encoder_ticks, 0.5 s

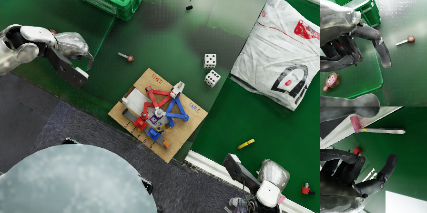R joints -15 -33 33 -86 44 22 30, 370 -334 6, -5 -5 -100, 99 -14 -5, 52, tips 95 90 104, 40 159 136, 15 103 70, -4 109 76, -20 104 68. L joints -35 50 -36 -93 -23 -46 -6, 376 313 165, -26 -16 -95, -89 43 17, 38, tips 96 -103 97, 41 -149 134, 15 -102 70, -3 -112 70, -17 -107 70. Camera 141 -94 1157, 24 13 -96, 47 -88 0
1877,1670,2420,1071,2543,2301,2392,52,95,90,104,40,159,136,15,103,70,-4,109,76,-20,104,68,1647,2615,1642,989,1784,1525,1982,38,96,-103,97,41,-149,134,15,-102,70,-3,-112,70,-17,-107,70

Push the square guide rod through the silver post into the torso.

1929,1676,2345,1110,2659,2319,2419,57,95,91,104,40,159,136,15,103,70,-4,109,76,-20,104,68,1647,2615,1642,989,1784,1525,1982,43,96,-103,97,41,-149,134,15,-102,70,-3,-112,70,-17,-107,70
